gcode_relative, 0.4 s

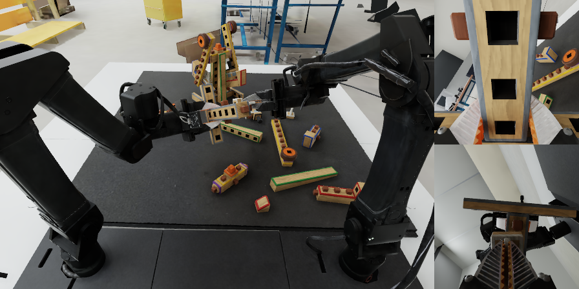R 323 -68 246, -9 99 -12, -45 -15 -88, 5. L 295 20 228, 44 -90 -4, -50 -22 -84, 31. Camera -218 11 557, 77 0 -64, 1 -100 1

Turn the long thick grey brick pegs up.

T1 G91 G1 X-0.5 Y0.5 Z0.2 A0.0 B0.0 C0.0 S0.0
T2 G91 G1 X0.1 Y0.4 Z0.1 A0.1 B0.3 C0.4 S19.5
